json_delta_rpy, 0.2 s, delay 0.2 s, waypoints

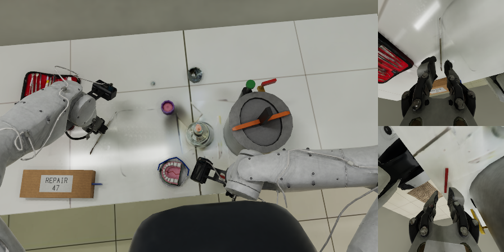R 247 -130 54, 2 4 -100, 89 -46 0, 24. L 457 270 56, 0 0 -100, -56 -83 0, 17. Camera 188 6 993, 26 -3 -97, -10 -100 0

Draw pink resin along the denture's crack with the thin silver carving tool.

{"right": {"position": {"x": -1.6, "y": -15.9, "z": -2.0}, "rotation": {"roll": -0.3, "pitch": -0.1, "yaw": 0.0}, "grip": 0.21}, "left": {"position": {"x": -0.3, "y": -0.6, "z": -0.9}, "rotation": {"roll": 0.0, "pitch": 0.1, "yaw": 0.1}}}
